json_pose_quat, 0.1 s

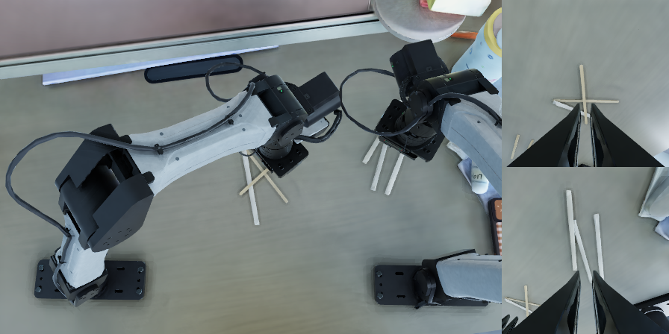R 251 -247 74, 6 -2 -100, -52 -85 -2, 19. L 225 -26 60, 0 -3 -100, -77 -64 2, 16. Camera 1 -1 856, 25 2 -97, 2 -100 -2
{"right": {"position": [0.251, -0.247, 0.074], "rotation": [0.000, 0.962, -0.272, 0.030], "gripper": 0.019}, "left": {"position": [0.225, -0.026, 0.060], "rotation": [0.013, 0.906, -0.423, 0.004], "gripper": 0.016}}

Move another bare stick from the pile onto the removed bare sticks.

{"left": {"position": [0.226, -0.024, 0.040], "rotation": [-0.002, 0.917, -0.398, 0.004], "gripper": 0.015}}
